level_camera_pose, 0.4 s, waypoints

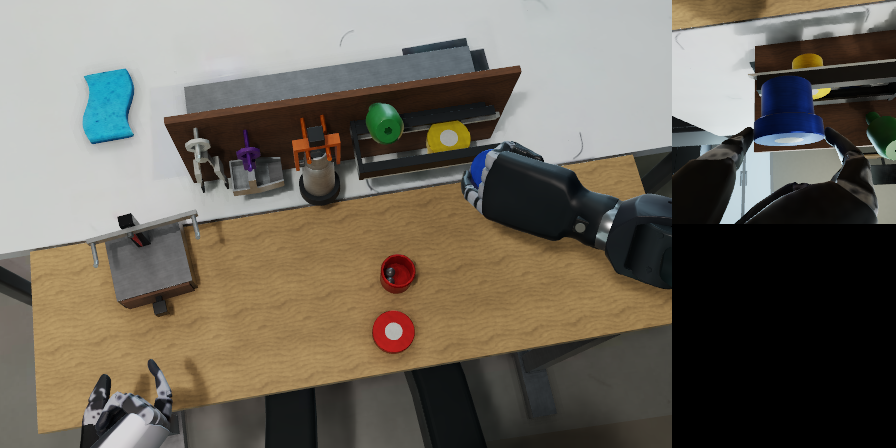R 193 815 325, -6 69 72, -100 -4 -4, 56, tips 6 86 175, 8 159 188, -6 95 121, -25 98 124, -43 98 120. L -241 860 97, -32 34 88, 94 3 33, 44, tips 4 109 164, 5 176 168, 14 112 108, 34 115 106, 51 120 104. Camera 1021, 0 95 31, 100 0 0
R548704331494569572400496496056t500500500i500500500m500500500r500500500l500500500 L440715274468534588594503533044t500500500i500500500m500500500r500500500l500500500

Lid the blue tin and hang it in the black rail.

R564706339507569572401496514011 L440715274468534588594503533048i500499500
